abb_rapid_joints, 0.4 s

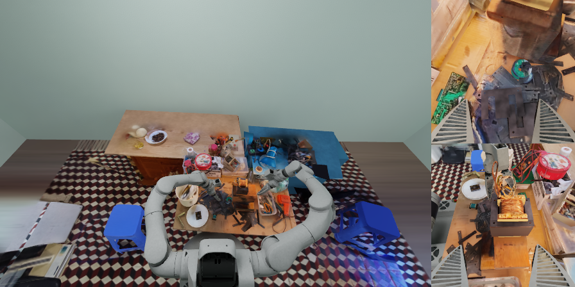R joints 71 -62 -156 -73 59 16 66, 501 -321 299, 4 57 -82, 100 -9 -2, 119. L joints -41 20 127 -80 -80 30 -17, 533 -25 108, 10 -36 -93, -96 -27 0, 113. Camera -69 18 1460, 65 -2 -76, -1 -100 2
T_ROB_R: MoveAbsJ [71.2,-62.1,-155.6,-72.7,59.1,16.0,66.2], vmax, fine, tool0;
T_ROB_R: g_MoveTo 118.9;
T_ROB_L: MoveAbsJ [-41.1,20.3,127.2,-79.6,-79.8,29.6,-16.8], vmax, fine, tool0;
T_ROB_L: g_MoveTo 112.9;

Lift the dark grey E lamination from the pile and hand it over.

T_ROB_R: g_MoveTo 120.0;
T_ROB_L: MoveAbsJ [-39.2,20.3,127.2,-79.1,-81.0,30.1,-13.5], vmax, fine, tool0;
T_ROB_L: g_MoveTo 114.0;
